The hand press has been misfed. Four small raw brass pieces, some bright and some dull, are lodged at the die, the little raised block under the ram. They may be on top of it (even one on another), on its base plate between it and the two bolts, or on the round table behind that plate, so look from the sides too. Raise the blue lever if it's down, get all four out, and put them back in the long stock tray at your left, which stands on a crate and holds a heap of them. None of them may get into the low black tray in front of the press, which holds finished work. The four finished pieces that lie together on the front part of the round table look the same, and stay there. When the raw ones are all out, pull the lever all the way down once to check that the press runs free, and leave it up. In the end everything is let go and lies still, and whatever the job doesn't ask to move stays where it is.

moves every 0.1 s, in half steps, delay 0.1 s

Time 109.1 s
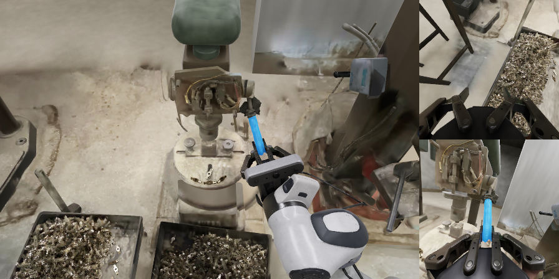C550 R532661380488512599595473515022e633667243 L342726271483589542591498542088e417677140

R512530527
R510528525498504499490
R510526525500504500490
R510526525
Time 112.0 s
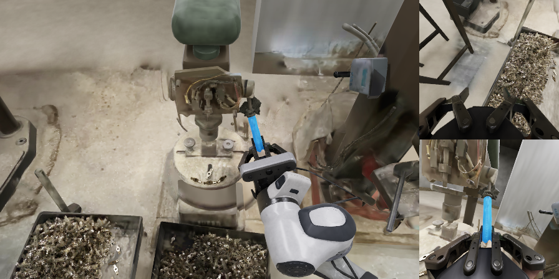C550 R532664385492512599595472511022e628665244 L342726271483589542591498542088e417677140

R496444427492482512490
R494430413495482513490
R493414411497482516490
R493404411499480516490
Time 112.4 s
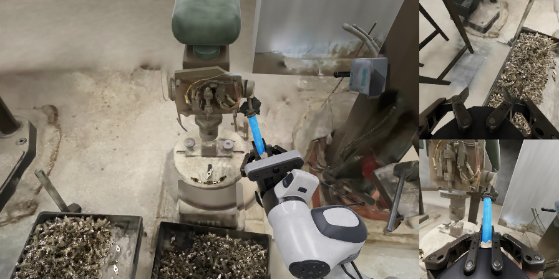C550 R531661379487517598596477516022e633667245 L342726271483589542591498542088e417677140

R494396420498480518490
R493392428500480519490
R495388441499482521490
R495388452497484520490
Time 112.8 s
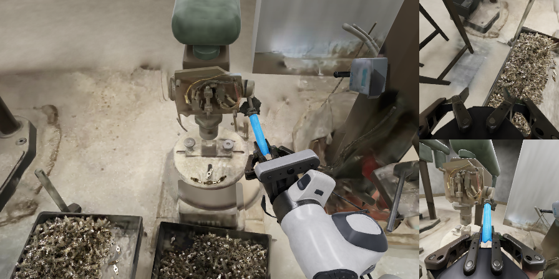C550 R531648369479518596596487523022e641670245 L342726271483589542591498542088e417677140

R496388463497488520490
R497388472497490520490
R499392485497492520490
R500396494495494520490
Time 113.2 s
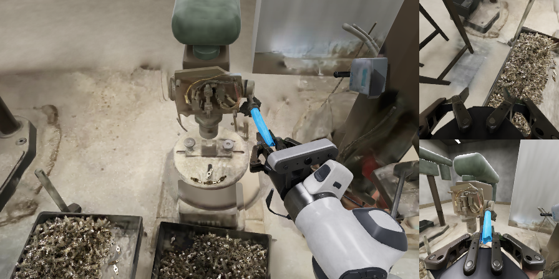C550 R530634366474517595596498527022e642669247 L342726271483589542591498542088e417677140

R502404501496496518490
R502410505497496516490
R503420510497498514490
R504428512498498512490
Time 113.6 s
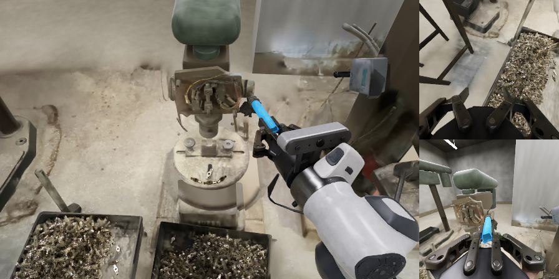C550 R530624367472518595596507527022e640667249 L342726271483589542591498542088e417677140

R504436512498498512490
R504442514499500510490
R504446514499500508490
R506448515499500508490
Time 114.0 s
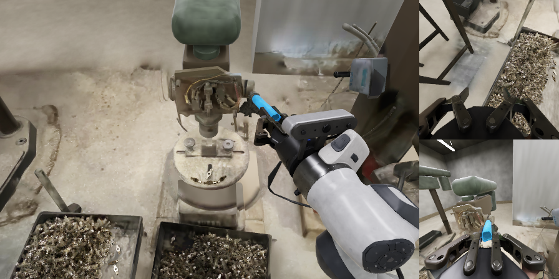C550 R530619368473518594596511526022e638664252 L342726271483589542591498542088e417677140

R506452515499500508490
R506454515501500509490
R506456515502500507490
R506456515502500507490
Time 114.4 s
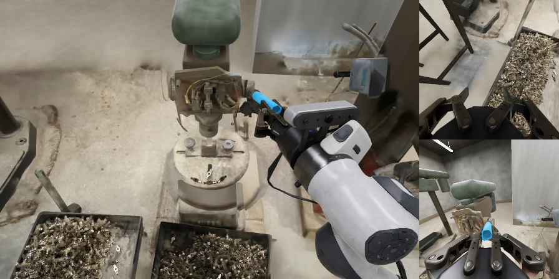C550 R530616370473519594596514525022e637663253 L342726271483589542591498542088e417677140

R506458515502500507490
R505458516501502509490
R505458516501502509490
R507458517501502509490
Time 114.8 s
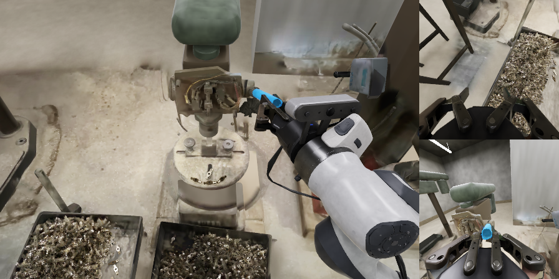C550 R530614371473519594596515524022e636662254 L342726271483589542591498542088e417677140

R507460517501502509490
R507460517501502509490
R506458519501502509490
R505454521501502509490
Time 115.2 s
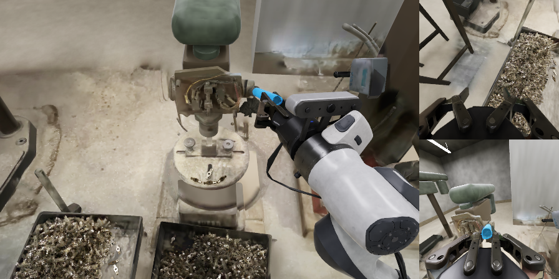C550 R530613371474519594596516524022e635662254 L342726271483589542591498542088e417677140

R505454521501502509490
R505454521503502510490
R505454521504502508490
R505454521504502508490
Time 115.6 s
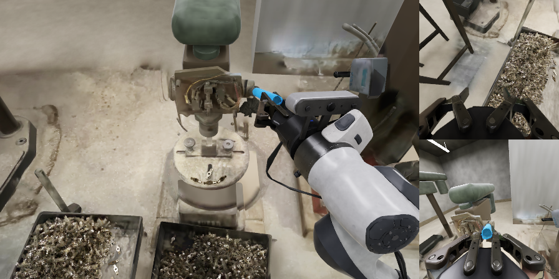C550 R530613371474520594596517523022e635661254 L342726271483589542591498542088e417677140

R505454521504502508490
R505454521504502508490
R505454521504502508490
R505454521504502508490
R505454521504502508533
